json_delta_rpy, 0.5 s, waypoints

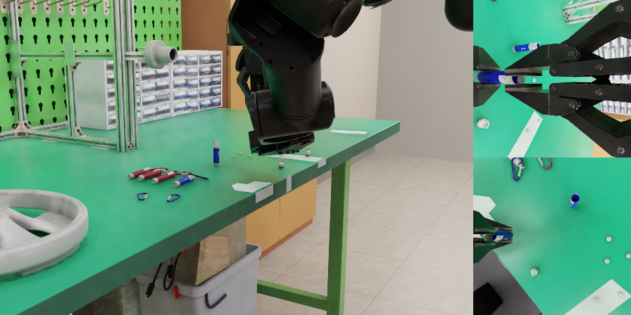R 404 69 126, -1 -1 -100, -63 -78 1, 7. L 407 70 63, 72 -59 -37, -63 -77 0, 13. Camera -173 1087 297, 51 -83 -22, -85 -53 0

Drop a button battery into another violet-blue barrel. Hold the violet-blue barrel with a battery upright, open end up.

{"right": {"position": {"x": 1.4, "y": 2.2, "z": 0.4}, "rotation": {"roll": 0.2, "pitch": -0.4, "yaw": 0.0}, "grip": 0.00}, "left": {"position": {"x": 0.3, "y": -0.3, "z": 0.4}, "rotation": {"roll": 0.0, "pitch": -0.1, "yaw": 0.0}, "grip": 0.00}}
